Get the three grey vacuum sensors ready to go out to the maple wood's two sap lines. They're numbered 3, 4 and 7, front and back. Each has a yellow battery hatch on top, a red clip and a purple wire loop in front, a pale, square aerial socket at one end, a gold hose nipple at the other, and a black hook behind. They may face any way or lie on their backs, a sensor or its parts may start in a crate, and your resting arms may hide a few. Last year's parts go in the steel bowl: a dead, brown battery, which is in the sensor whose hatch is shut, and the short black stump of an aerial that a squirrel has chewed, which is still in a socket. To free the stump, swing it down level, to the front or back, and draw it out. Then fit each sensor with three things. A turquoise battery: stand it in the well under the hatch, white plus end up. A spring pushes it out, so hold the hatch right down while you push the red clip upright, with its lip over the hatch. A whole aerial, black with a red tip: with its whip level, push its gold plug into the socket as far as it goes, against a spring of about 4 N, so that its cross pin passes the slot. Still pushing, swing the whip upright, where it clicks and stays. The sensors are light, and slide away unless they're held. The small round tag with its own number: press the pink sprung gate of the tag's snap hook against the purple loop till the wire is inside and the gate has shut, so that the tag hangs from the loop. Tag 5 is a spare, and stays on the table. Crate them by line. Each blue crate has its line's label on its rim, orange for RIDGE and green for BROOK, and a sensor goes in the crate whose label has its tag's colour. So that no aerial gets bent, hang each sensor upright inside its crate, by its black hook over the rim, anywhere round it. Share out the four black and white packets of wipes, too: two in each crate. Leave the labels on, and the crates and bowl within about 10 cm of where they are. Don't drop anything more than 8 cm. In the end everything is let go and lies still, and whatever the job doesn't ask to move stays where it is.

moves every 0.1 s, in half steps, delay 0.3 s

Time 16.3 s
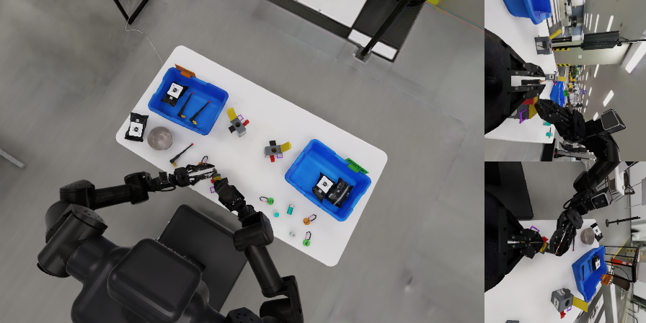C580 R467763275450570552571499570000e523714164 L465760290597500525525501403016e352708251

R502510493 L500500500500500500489
R502510493
R502510493
R502510493
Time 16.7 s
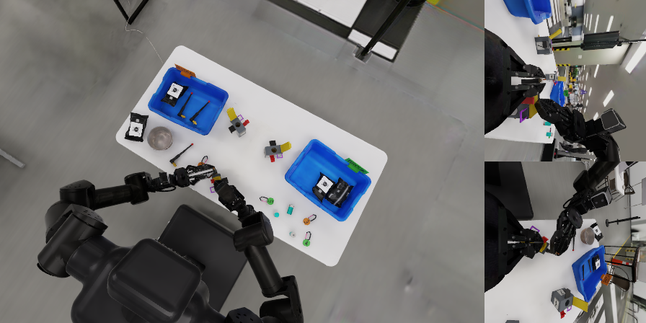C580 R467763275450570552571499570000e523714164 L465760290597500525525501403013e351707251

R502510493
R502510493
R502510493
R502510493
R502510493
R502510493
R502510493
R502510493
R502510493
R502510493
R502510493 L509500498496500515490
R502510493 L516502495491500532490
R502510493 L516502495490500537490
R501510492 L515504496489500536490
R501510492 L513506498489500536490
R501510492 L513506498490500537490
